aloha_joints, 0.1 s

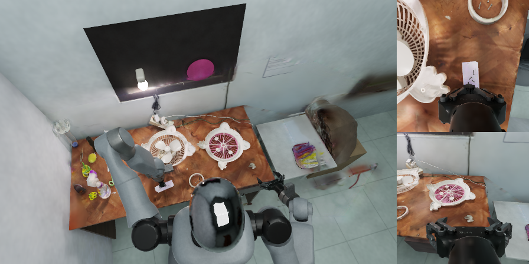R joints -120 72 71 134 20 -32 -38, 304 -343 183, 78 22 -58, 28 -96 1, 102. L joints 137 65 -39 -110 -89 18 1, 333 249 11, 0 0 -100, -96 -29 0, 2. Camera -110 46 1399, 50 -2 -86, -6 -100 -1
[2.384, 1.140, -0.686, -1.916, -1.558, 0.322, 0.019, 0.02, -2.090, 1.250, 1.243, 2.340, 0.343, -0.565, -0.665, 1.00]

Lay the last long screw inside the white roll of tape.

[2.364, 1.140, -0.683, -1.929, -1.559, 0.325, 0.023, 0.00, -2.090, 1.250, 1.243, 2.340, 0.343, -0.565, -0.665, 1.00]
